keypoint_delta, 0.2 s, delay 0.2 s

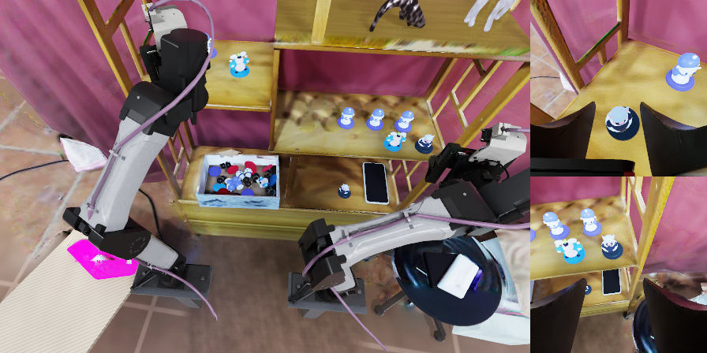R 417 515 377, 20 21 96, 98 1 -20, 71. L -203 414 553, -43 15 89, 90 2 44, 58. Camera 900, 1 84 54, 100 -1 0

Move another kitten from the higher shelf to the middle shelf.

R500500500495500501504500499 L500500500497499498505500503
